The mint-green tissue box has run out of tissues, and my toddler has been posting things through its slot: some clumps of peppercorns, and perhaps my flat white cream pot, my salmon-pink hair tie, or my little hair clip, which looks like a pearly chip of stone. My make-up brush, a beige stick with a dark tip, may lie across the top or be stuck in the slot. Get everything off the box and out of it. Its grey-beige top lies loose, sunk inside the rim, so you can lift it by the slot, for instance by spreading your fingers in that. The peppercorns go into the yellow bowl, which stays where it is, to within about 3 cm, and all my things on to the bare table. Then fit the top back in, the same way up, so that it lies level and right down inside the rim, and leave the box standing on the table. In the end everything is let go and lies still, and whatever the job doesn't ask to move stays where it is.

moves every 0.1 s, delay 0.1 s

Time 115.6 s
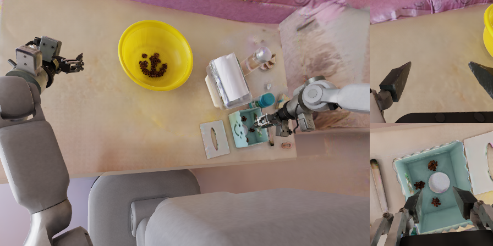C567 R649689293496599484400495494051e671529276 L464679351519560578597498478088e482636208

R501517490492495501494e476510529
R505517490492494500500
R504512492495496499500
R501509495496497500495
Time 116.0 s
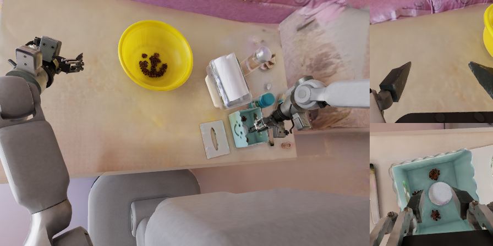C567 R650695289496597475401493488046e665533285 L464679351519560578597498478088e482636208

R500508495496497500500e481506517
R501508497497498500500e478505519
R503507495497497500500
R504507495497498500500
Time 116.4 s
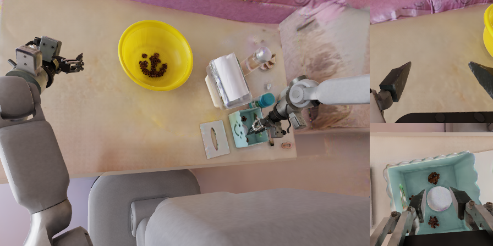C567 R649699287496595470402491485041e659536291 L464679351519560578597498478088e482636208

R502507495497498500500
R500507496497498500500e481507514
R499504498e480503514
R504502499
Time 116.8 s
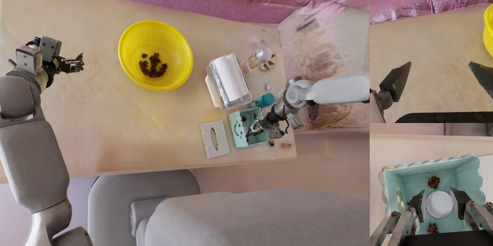C567 R649701285496594466402490484041e655539294 L464679351519560578597498478088e482636208

R503501499
hold
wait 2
R500508497
R500515495500499500500
